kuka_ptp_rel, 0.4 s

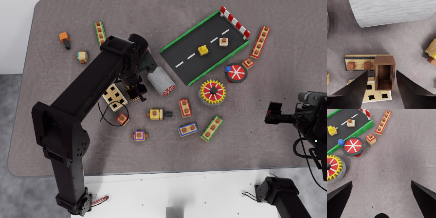R joints -8 46 47 -47 0 0, 245 -336 191, 68 -10 -73, -14 -99 0, 92. L joints -26 122 104 -71 -1 38, 375 125 65, 0 0 -100, -90 -45 0, 43. Camera 76 32 765, 30 -1 -95, -5 -100 0

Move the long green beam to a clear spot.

R: PTP_REL {A1 -0.20, A2 -0.03, A3 -0.02, A4 0.02, A5 -0.36, A6 -0.18}
L: PTP_REL {A1 4.06, A2 -0.94, A3 1.18, A4 6.08, A5 -3.31, A6 -17.09}
L: GRIP(53.7)
